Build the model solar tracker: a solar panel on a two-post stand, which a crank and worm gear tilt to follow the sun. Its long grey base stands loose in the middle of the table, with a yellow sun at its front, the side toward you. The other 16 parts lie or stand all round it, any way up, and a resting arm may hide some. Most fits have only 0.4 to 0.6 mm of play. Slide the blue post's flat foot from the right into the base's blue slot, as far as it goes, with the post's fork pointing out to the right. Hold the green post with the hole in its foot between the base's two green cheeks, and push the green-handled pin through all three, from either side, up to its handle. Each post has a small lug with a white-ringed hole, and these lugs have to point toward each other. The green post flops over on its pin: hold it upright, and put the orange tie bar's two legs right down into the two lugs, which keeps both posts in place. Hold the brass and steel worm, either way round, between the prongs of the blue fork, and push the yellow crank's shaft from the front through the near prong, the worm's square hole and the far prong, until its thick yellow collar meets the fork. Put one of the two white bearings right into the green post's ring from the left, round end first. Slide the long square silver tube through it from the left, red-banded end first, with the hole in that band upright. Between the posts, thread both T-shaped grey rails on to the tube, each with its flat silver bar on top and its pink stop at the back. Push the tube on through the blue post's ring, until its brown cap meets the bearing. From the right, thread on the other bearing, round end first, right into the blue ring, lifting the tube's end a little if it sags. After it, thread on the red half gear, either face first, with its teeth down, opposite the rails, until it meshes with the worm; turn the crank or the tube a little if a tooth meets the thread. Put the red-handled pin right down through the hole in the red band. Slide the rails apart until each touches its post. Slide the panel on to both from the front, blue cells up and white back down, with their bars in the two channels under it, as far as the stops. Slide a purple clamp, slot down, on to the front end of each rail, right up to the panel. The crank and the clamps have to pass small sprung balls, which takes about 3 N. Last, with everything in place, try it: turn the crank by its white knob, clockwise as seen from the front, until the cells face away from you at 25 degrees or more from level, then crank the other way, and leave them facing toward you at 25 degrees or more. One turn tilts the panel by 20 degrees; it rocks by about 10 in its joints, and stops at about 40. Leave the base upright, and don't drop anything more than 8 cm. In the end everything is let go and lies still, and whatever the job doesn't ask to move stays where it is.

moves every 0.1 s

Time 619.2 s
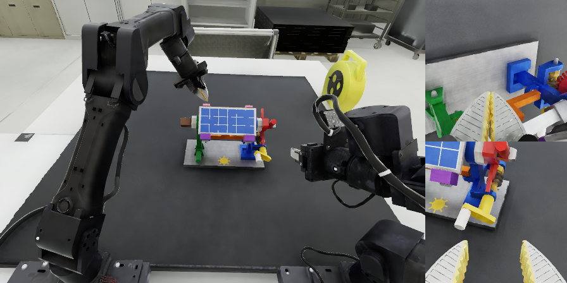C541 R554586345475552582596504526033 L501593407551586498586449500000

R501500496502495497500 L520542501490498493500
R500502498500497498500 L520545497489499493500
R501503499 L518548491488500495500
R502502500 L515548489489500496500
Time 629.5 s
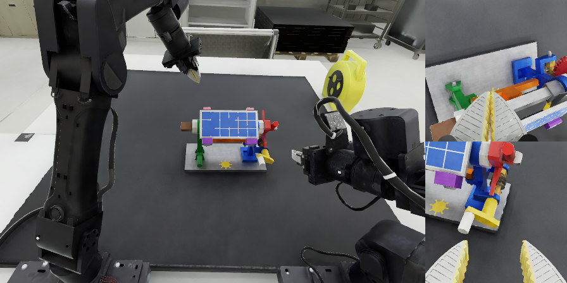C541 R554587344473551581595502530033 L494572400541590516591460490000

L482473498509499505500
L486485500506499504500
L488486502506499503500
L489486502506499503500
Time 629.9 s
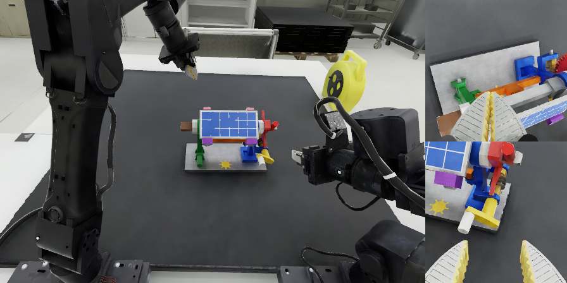C541 R554587344473551581595502530033 L493570399539590517592462490000

L489486502506500502500
L491486501505500502500
L494487500504500501500
L498491500503500500500
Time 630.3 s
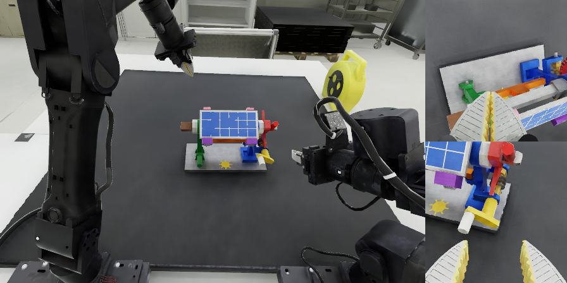C541 R554587344473551581595502530033 L490568399537590521593464489000

L500495500
L500497501
hold
hold
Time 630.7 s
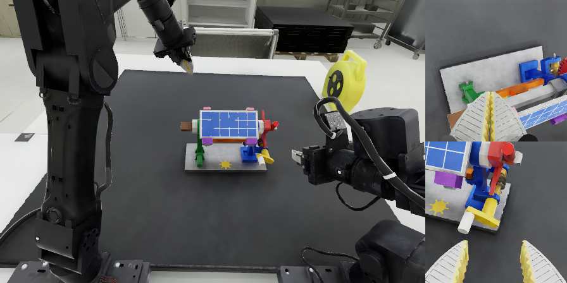C541 R554587344473551581595502530033 L490566399538590522593464488000

hold
L501502501
L501502500
L501502500
L501502500
L501502500
L501502500
L501502500
L501502500
L501502500
L501502500
L501502500
L498496493504500502500
L495489485508499504500
L489482470512498507518
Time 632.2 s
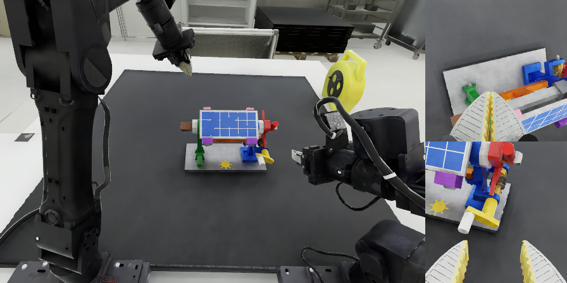C541 R554587344473552581595502530033 L489567398536589526593466487003

L485474463517497508518
L487479468514497507512
L483490468513496508533
L480502467513495508532
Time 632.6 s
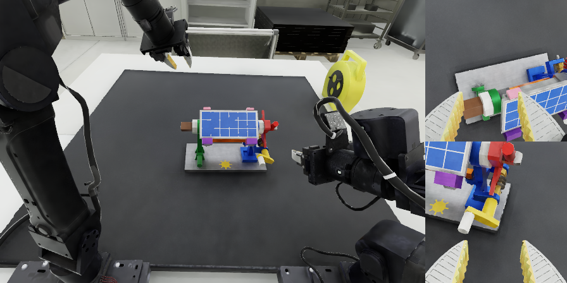C541 R554587344473552581595502530033 L485559387532584544595473482043

L481506467510495508514
L480504467512494507500
L478508468514493507500
L478514467512493507500
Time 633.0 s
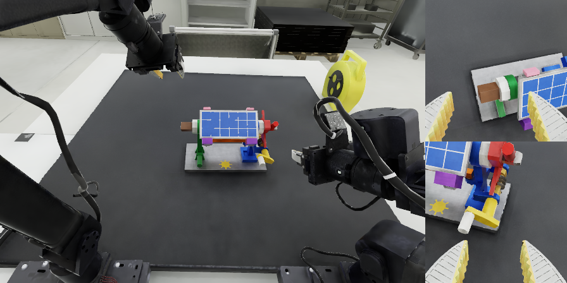C541 R554587344473552581595502530033 L479560376526577558596481482049

L477516470511493506500
L479518475510493505500
L481520478508493505500
L484518482507494504500
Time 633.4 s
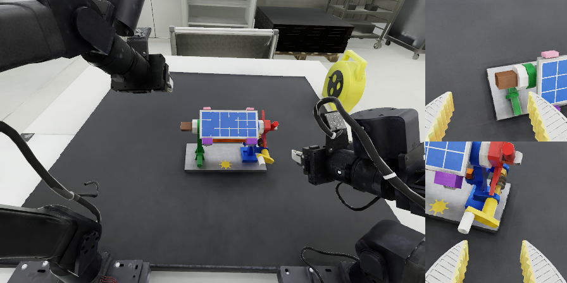C541 R554587344473552581595502530033 L474564368521569569598486484049

L488514488504495504500
L490514490503495503500
L492513493503496502500
L492513492502496502500
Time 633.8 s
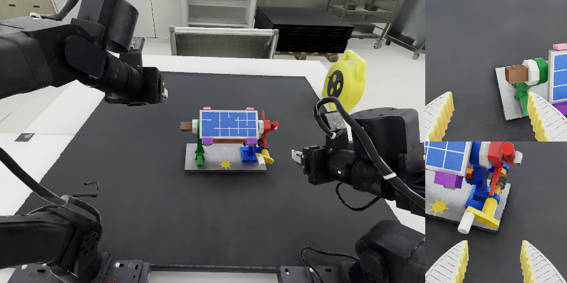C541 R554587344473552581595502530033 L471566364518565573598488486049

L493511493502497502500
L494511494502497502500
L494512494501497502500
L494512494501497502500
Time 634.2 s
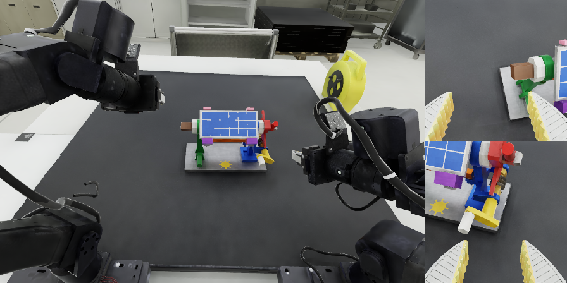C541 R554587344473552581595502530033 L469568362516563576599489488049

L495510496501497502500
L497508498
L498506499
L498506499
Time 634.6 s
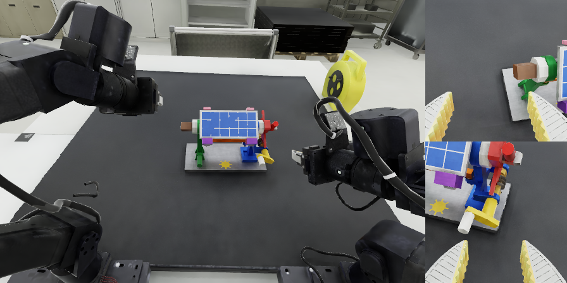C541 R554587344473552581595502530033 L469568362516561578599490488049

L498506499
L499506499
L499504499
L499503500
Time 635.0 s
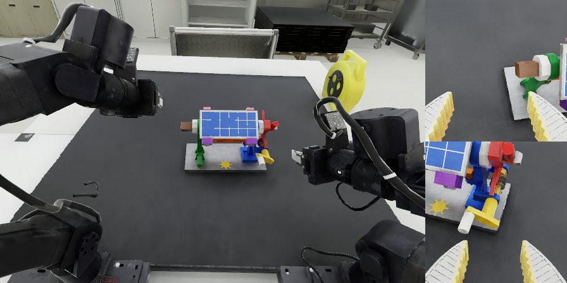C541 R554587344473552581595502530033 L469569361514562577599490489049

L499502500
hold
hold
hold
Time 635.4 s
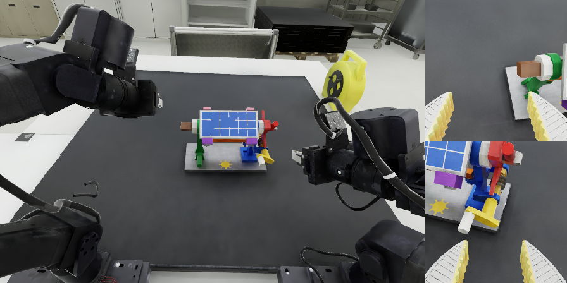C541 R554587344473552581595502530033 L468570361514562577599491490049

hold
hold
hold
hold
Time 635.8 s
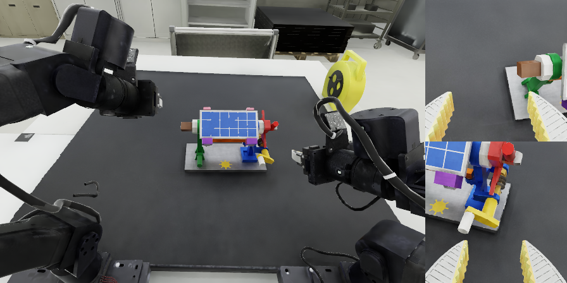C541 R554587344473552581595502530033 L468570361514562577599491490049

hold
hold
hold
hold
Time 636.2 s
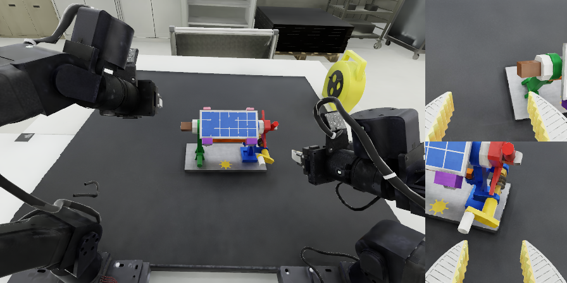C541 R554587344473552581595502530033 L468570361514562577599491490049

hold
hold
hold
hold
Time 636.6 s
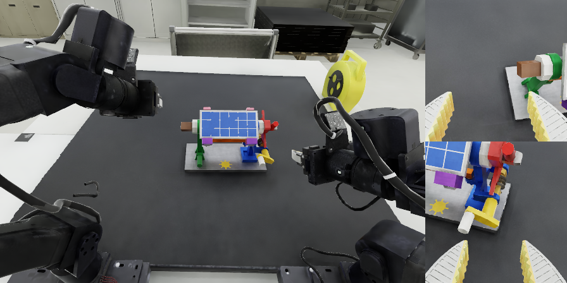C541 R554587344473552581595502530033 L468570361514562577599491490049

done
